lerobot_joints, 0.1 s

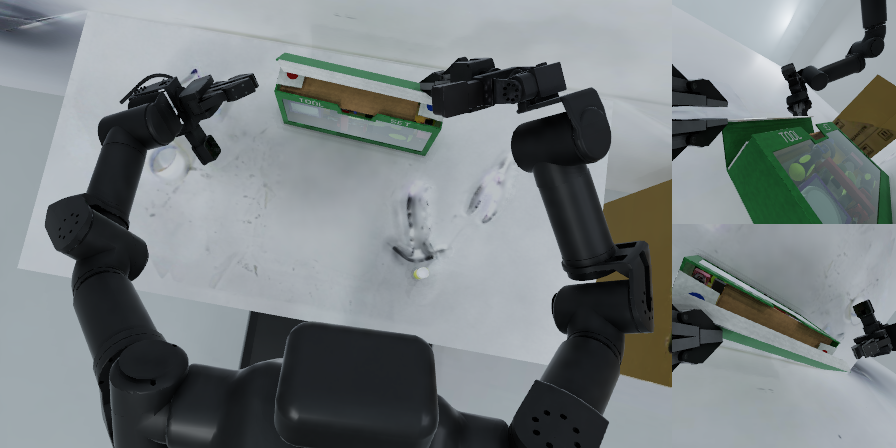R joints -47 -30 38 -89 15 7 74, 550 -67 252, 21 61 -76, 84 29 47, 0. L joints 140 140 137 -43 -99 -20 89, 506 258 220, 29 -89 37, 73 -4 -68, 13. Camera 153 29 1191, 13 3 -99, 17 -98 0
{"right_j1.pos": -47.1, "right_j2.pos": -29.7, "right_j3.pos": 38.1, "right_j4.pos": -88.6, "right_j5.pos": 15.5, "right_j6.pos": 6.5, "right_j7.pos": 73.9, "right_grip.pos": 0, "left_j1.pos": 139.8, "left_j2.pos": 140.4, "left_j3.pos": 137.3, "left_j4.pos": -42.7, "left_j5.pos": -98.9, "left_j6.pos": -20.5, "left_j7.pos": 89.5, "left_grip.pos": 12}

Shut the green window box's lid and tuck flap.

{"right_j1.pos": -46.3, "right_j2.pos": -30.1, "right_j3.pos": 38.0, "right_j4.pos": -89.5, "right_j5.pos": 15.6, "right_j6.pos": 6.9, "right_j7.pos": 73.6, "right_grip.pos": 0, "left_j1.pos": 139.8, "left_j2.pos": 140.4, "left_j3.pos": 137.3, "left_j4.pos": -42.7, "left_j5.pos": -98.9, "left_j6.pos": -20.5, "left_j7.pos": 89.5, "left_grip.pos": 12}
